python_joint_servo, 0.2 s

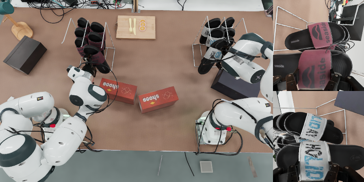R joints 9 -42 8 -168 137 188 -26, 378 -517 259, 74 5 -67, -67 10 -74, 60. L joints 19 -56 -100 -152 -141 195 -45, 339 265 240, 90 -1 -44, 44 14 89, 67. Camera -167 -11 1108, 33 0 -95, 1 -100 1
right.servo_j([0.163, -0.724, 0.140, -2.929, 2.392, 3.286, -0.462])
right.gripper.move(0.060)
left.servo_j([0.332, -0.979, -1.746, -2.650, -2.461, 3.397, -0.781])
left.gripper.move(0.067)

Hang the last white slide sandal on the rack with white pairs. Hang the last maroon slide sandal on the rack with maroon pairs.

right.servo_j([0.099, -0.712, 0.181, -2.935, 2.390, 3.233, -0.472])
right.gripper.move(0.020)
left.servo_j([0.346, -1.063, -1.749, -2.656, -2.466, 3.341, -0.793])
left.gripper.move(0.028)
